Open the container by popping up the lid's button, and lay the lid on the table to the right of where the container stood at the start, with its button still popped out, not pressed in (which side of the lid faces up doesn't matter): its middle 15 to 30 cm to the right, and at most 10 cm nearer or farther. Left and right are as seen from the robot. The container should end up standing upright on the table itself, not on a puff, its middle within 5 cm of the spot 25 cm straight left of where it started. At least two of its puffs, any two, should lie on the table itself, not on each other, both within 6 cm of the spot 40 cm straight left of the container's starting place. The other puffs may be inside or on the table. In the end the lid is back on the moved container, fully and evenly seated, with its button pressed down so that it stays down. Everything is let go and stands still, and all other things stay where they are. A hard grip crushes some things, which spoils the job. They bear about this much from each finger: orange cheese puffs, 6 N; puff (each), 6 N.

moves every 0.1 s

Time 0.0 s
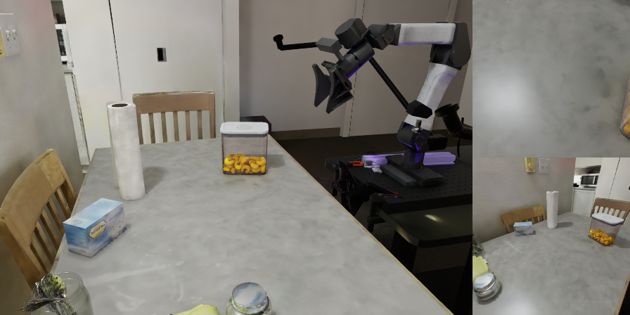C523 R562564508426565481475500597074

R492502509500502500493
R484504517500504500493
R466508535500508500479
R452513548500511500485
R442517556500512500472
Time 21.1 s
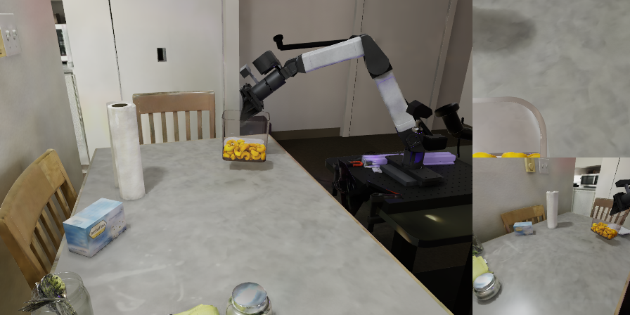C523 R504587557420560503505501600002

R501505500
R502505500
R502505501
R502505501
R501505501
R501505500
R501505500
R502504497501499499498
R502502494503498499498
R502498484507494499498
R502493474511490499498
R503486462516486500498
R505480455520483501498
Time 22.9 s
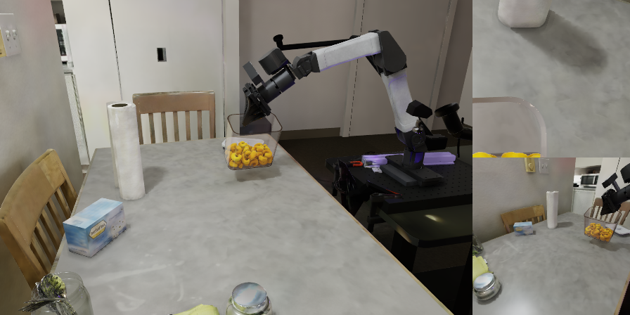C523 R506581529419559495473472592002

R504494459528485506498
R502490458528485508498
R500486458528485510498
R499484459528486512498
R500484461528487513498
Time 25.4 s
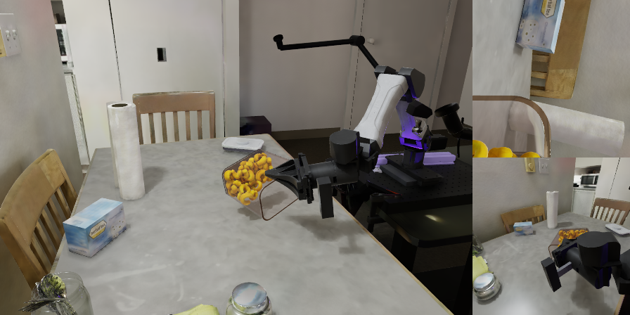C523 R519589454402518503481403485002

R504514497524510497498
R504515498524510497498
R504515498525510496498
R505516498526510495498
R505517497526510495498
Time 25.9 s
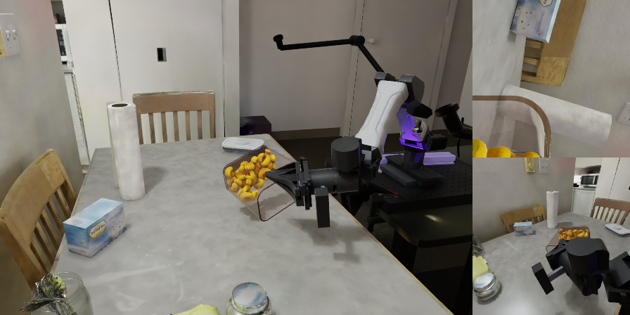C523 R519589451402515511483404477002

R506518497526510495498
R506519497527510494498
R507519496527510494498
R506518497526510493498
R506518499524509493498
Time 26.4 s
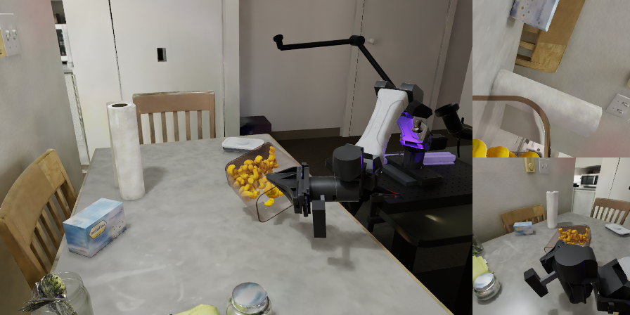C523 R519588448403512519483407468002

R506518501522507493498
R505518503520506493498
R504519503519505493498
R504520502517505493498
R504520502517505493498
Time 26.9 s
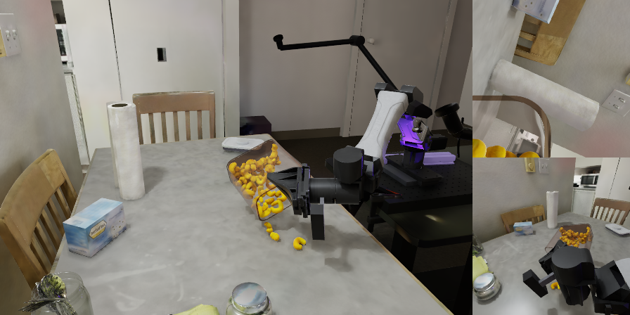C523 R520589448403511523481409463002

R504519501515504493498
R503514501512502494498
R502505500508501497498
R501500500504500498498
hold
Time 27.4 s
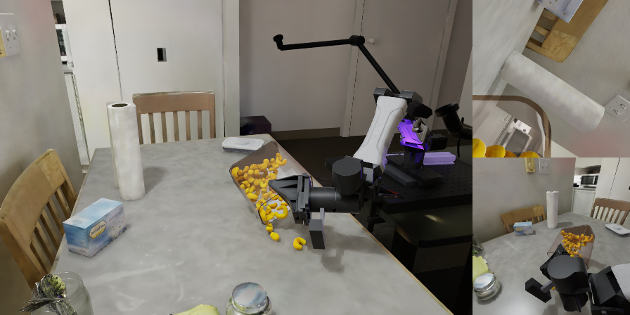C523 R521593448405513527475416452002

hold
hold
hold
hold
hold
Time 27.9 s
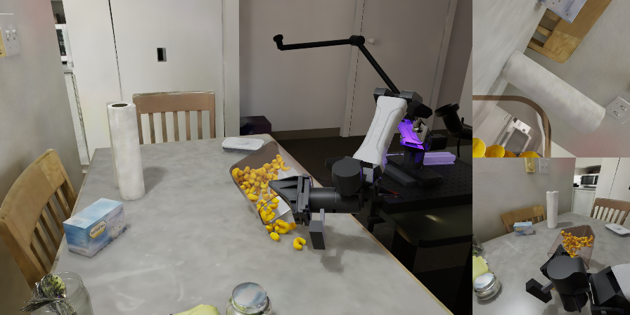C523 R521593448405514527474416451002

hold
hold
hold
hold
hold
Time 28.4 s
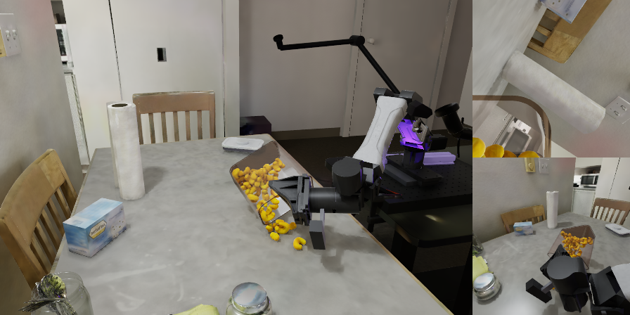C523 R521593448405514527474416452002

hold
hold
hold
hold
hold
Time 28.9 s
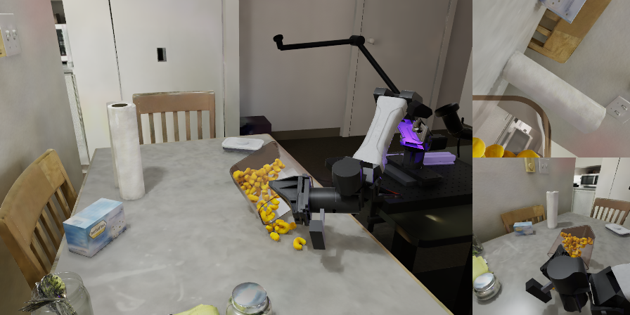C523 R521593448405514527474416452002

hold
hold
hold
hold
hold
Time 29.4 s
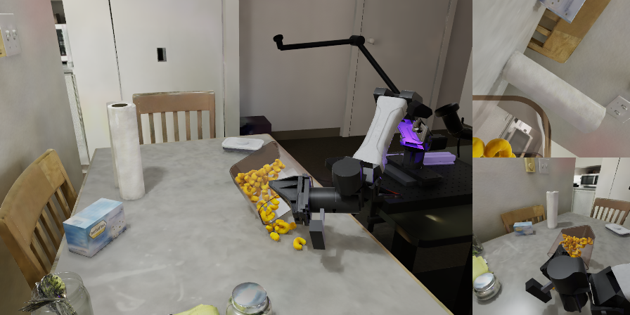C523 R521593448405514527475416452002

hold
hold
hold
hold
hold
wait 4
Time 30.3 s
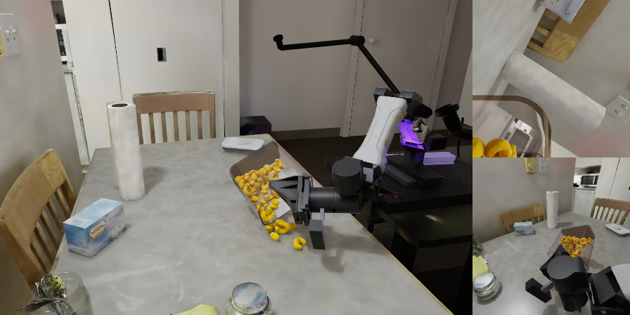C523 R521593448405514527475416453002

hold
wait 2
R499498502499499500498
R499496503498499500498
R499492508494497500498
R498486513490496500498
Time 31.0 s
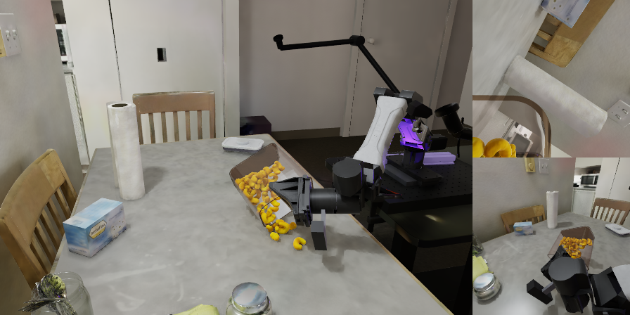C523 R521594449404515524475415453002

R496483518484494500498
R494484521480493500498
R492489526476491500498
R491495528473491499498
R490496526471491499498
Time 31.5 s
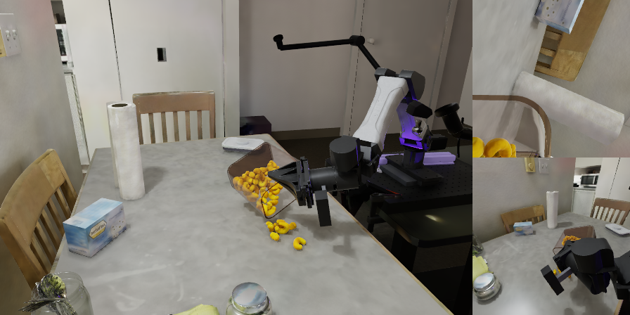C523 R520592459403522511475407471002

R489493523470492498498
R489485520468494497498
R489478520468496495498
R489475521469499493498
R490476523470501490498
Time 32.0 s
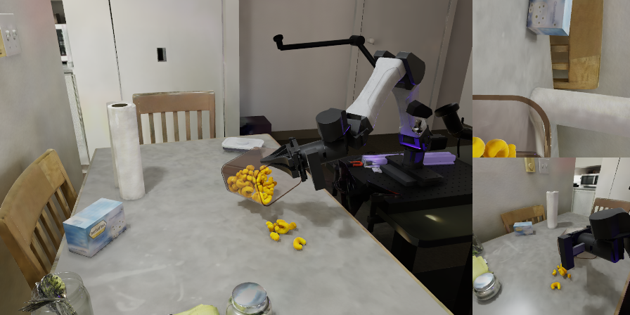C523 R516586469405530499470405504002

R491484524471502488498
R492487522471503487498
R493489520471505487498
R495487518471506487498
R496485517470507488498
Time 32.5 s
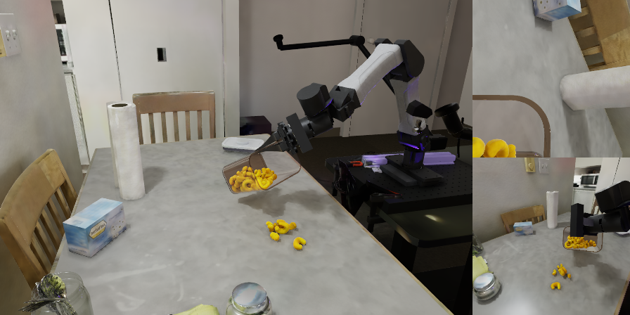C523 R513585479410544495457416532002

R497484518469507489498
R498484518469508490498
R498485517469508490498
R499488513469509490498
R501491509469509490498
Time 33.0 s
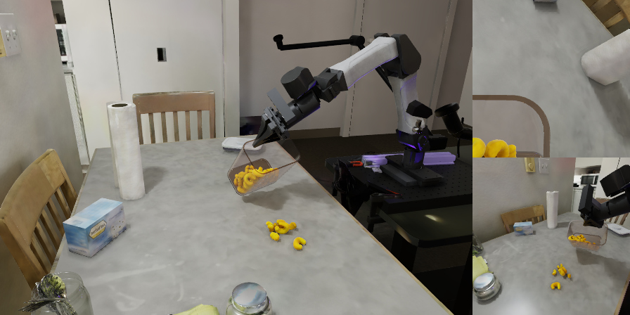C523 R512585490418556489451440563002

R503495505468509490498
R504497503468509490498
R503498502468509491498
R503497501467509491498
R502497501467510491498
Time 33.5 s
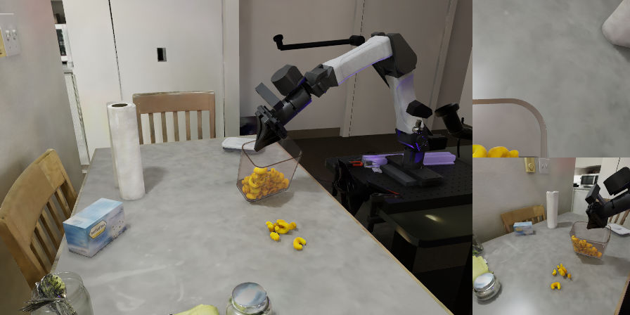C523 R514590495425563481453470583002

R503498500467510491498
R504501499469509491498
R504505496472507492498
R505510493477505493498
R504511491482503496498
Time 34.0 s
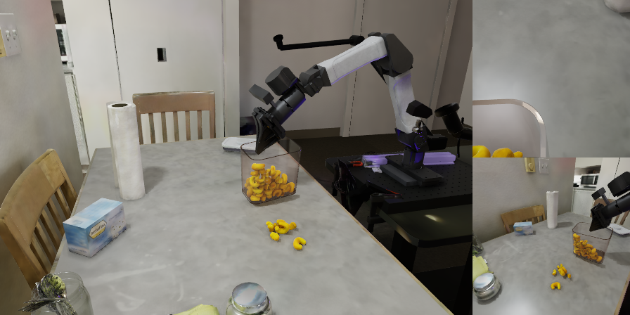C523 R516595499429566474461495592002

R500511489486502499498
R496510489488501501498
R494508490490501502498
R496511491491501501498
R497510492492501499498
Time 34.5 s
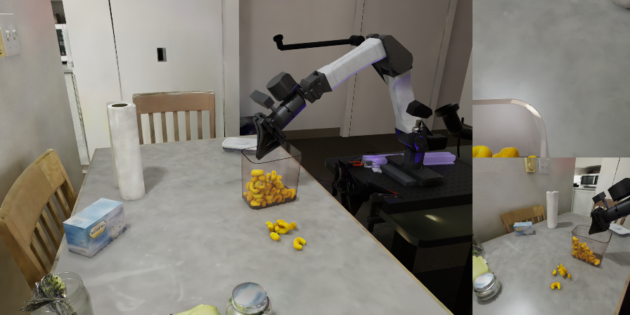C523 R516598497428563471462499592002

R498510493493501498498
R499509494493501498498
R499509494493501498498
R499509494493501497498
R500509494493501497498
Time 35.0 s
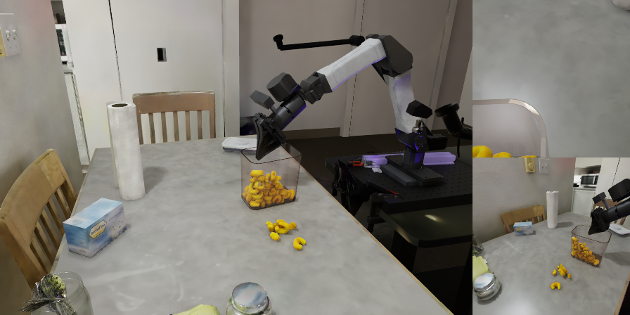C523 R516598497428562470462501592002

R500509495494501497498
R499508496495501498498
R499507497497501499498
R499504499
R500503500
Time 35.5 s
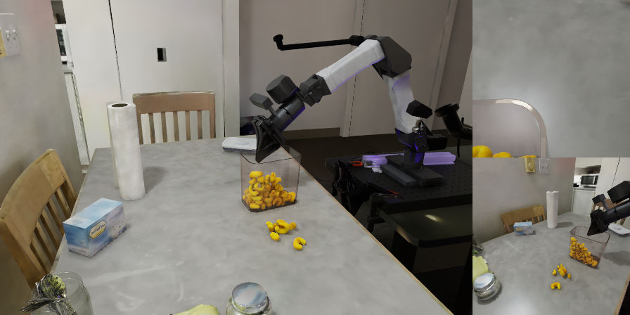C523 R516599496428562468463506593002

R500503500
R501503501
R501503501
R501502501
R501502501
R501502501
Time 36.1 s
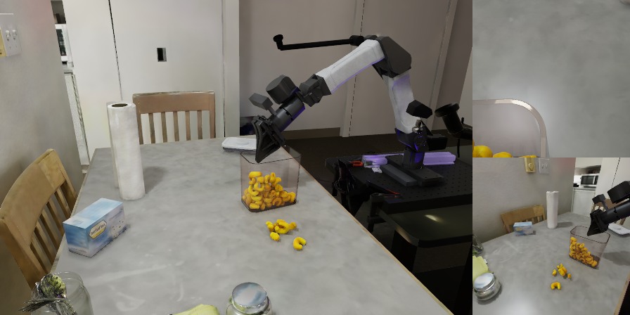C523 R516599495428561467463506593002

R501502501
R501502501
R501502501
R501502501
R501502501
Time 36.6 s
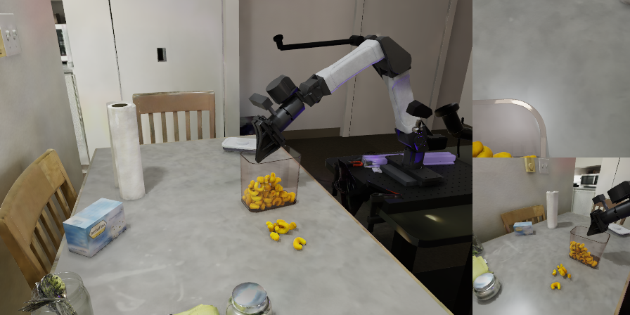C523 R516599495428561467463506593002

R501502501
R501502501
R501502501501500499524
R501502501501500499524
R501502501501500499521
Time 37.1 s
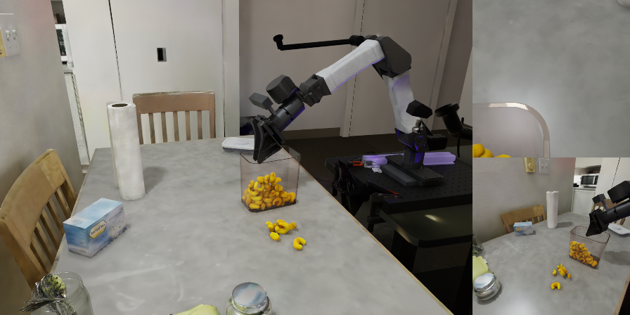C523 R515599495428561467463506593026

R502503501
R502504501
R502504501
R502503501
R503497502
R504490502
R506465503
R506440503
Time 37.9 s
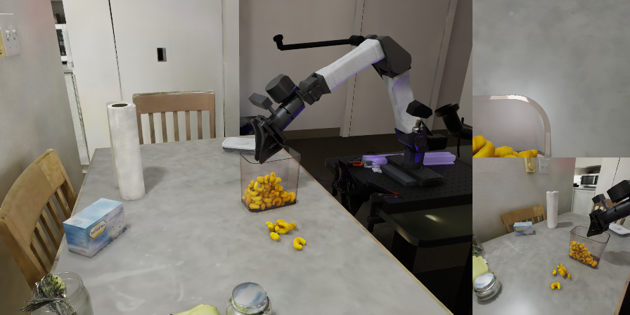C523 R516598496430564468463506593027

R507422507
R510414513
R514432536499500502509
R515456557499500500509
R515485576500501497515
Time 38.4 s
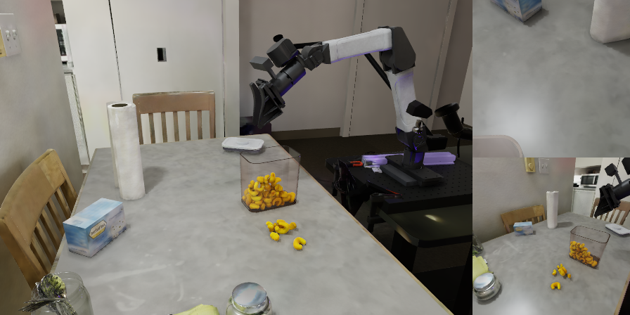C523 R515575504426560468464505593037

R513502582500502496508
R511511577500504498511
R510517570500505499505
R508526566500508500510
R502526566501511502506
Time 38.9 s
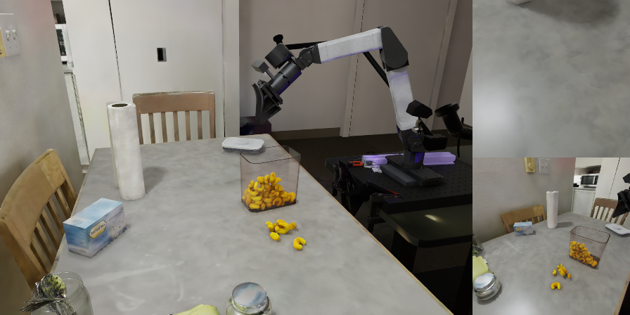C523 R519583543427565481480506598054

R497528568502514504509
R494531571502515504505
R494534576502517503510
R494535579503518503506
R494532575503518503510
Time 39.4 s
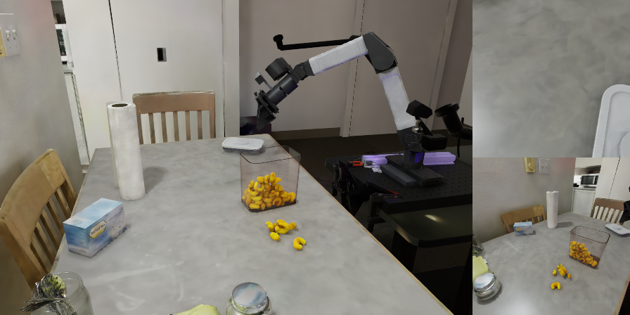C523 R520598573425566499502505600068

R494529571503517503506
R493518553503513504505
R490505539503510505500
R488491522503506506500
R486483512503503507500
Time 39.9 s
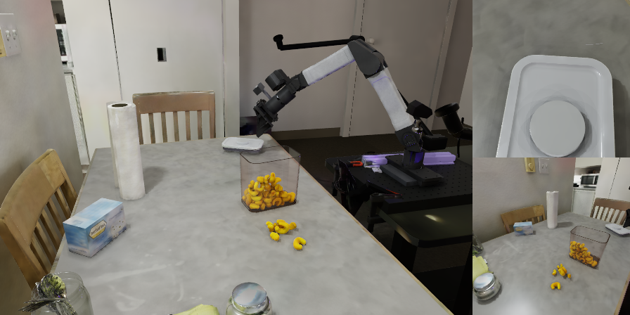C523 R521608590427567511517503599073

R488484506502502506500
R491488504501502505500
R493490503501502504500
R493490502501501504500
R494491502501501503500
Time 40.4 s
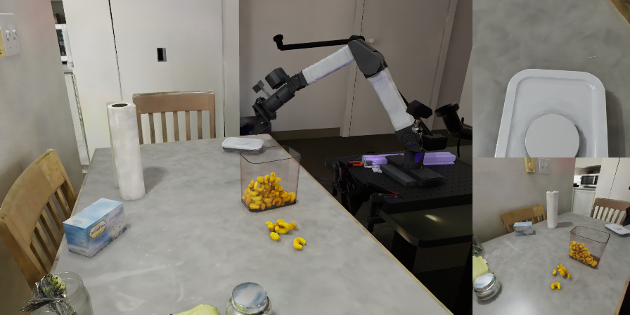C523 R520607591425565512518502598073

R495493501
R496494500
R498497499
hold
R500500498
hold
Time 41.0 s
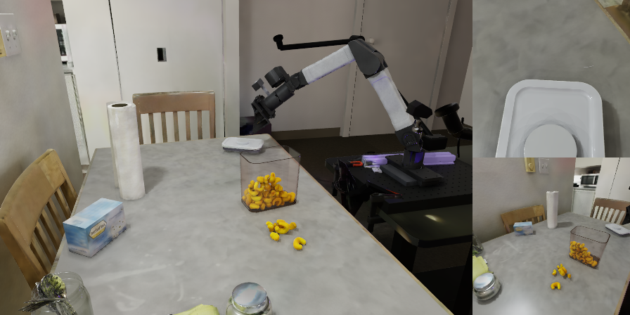C523 R518605592424563513519502598073

hold
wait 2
R492506502499500498500
R484513503498501497500
R468520507499501498500
R462530506498500497500
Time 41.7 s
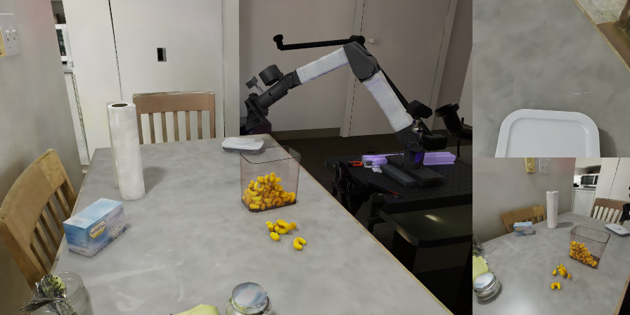C523 R509604595421560515518500598073

R471536504498500497500
R484536501499500498500
R503536498498500496500
R509533499498501496500
R509528499498501497500
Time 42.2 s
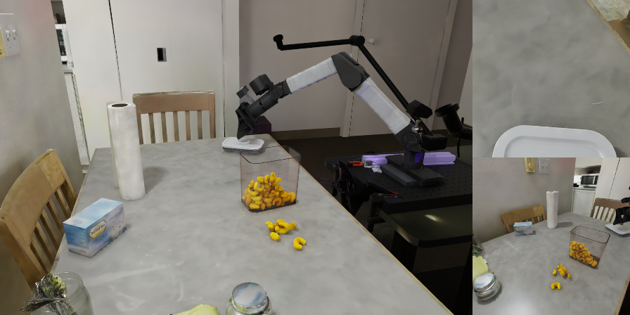C523 R503613595422561514518501598073

R509525499498501497500
R507519500498501497500
R506516500
R506516500
R506516500
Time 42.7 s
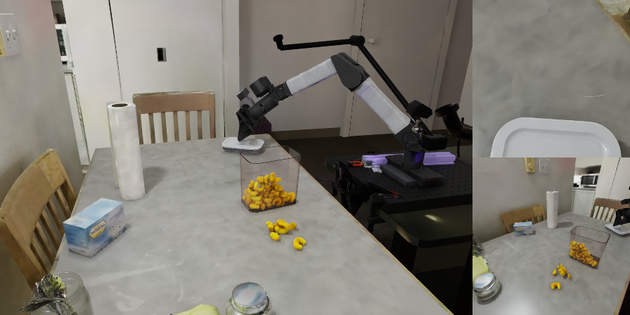C523 R503614594422562513518501598073

R506516500
R505514500
R503509500
R501503501
hold
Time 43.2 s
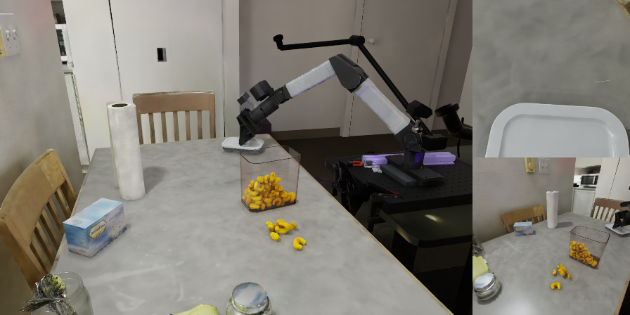C523 R505618594424564513518502598073

hold
R500499500500499500460
R500499500500499500460
R500499499500499500460
R500499499500499500474
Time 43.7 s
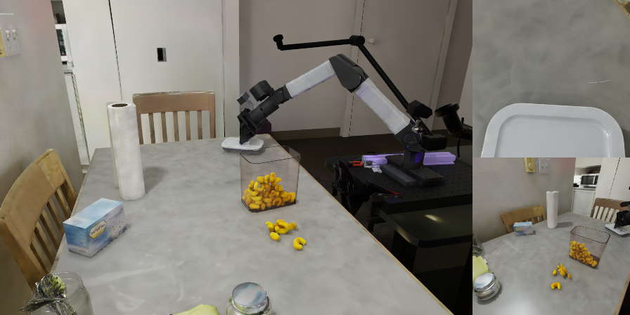C523 R505618594424564513518502598046

R500499499500499500474
R500499500500500500474
R498488500501499502490
R496478500501499503490
R497462498501498503490
R499447496501497503490
R507429482502494504490
R513413470503491507490
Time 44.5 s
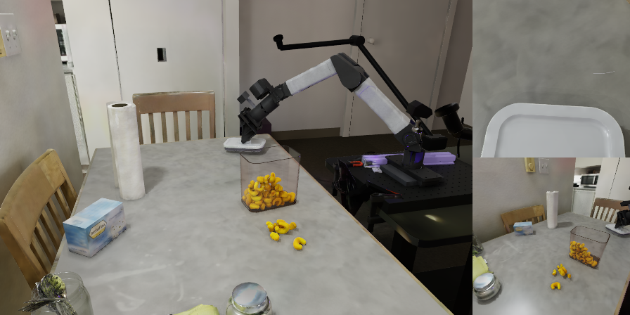C523 R507617592427567511517504598046

R524401455504489509490
R529397442504486510490
R533404433503485508490
R537416430501484505490
R541428433501485503490
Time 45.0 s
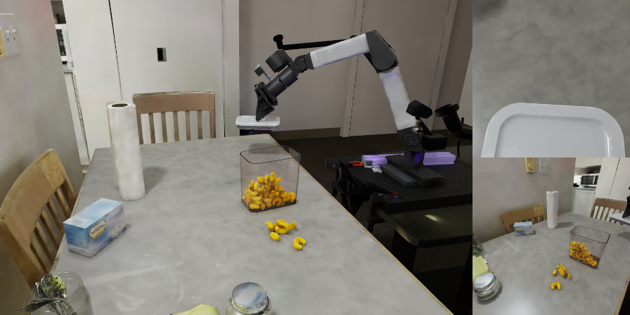C523 R520587571423564500502503600046

R545435435500487502490
R542438436501487503490
R538438435501487505490
R529445429502485507490
R523454425502483508490
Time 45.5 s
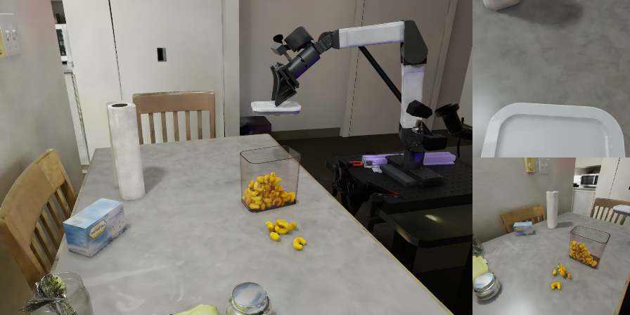C523 R532569548423563488487502599046

R518468420501483507490
R515478418500483506490
R514485422500487505490
R514486426499490505490
R514487435499495504490
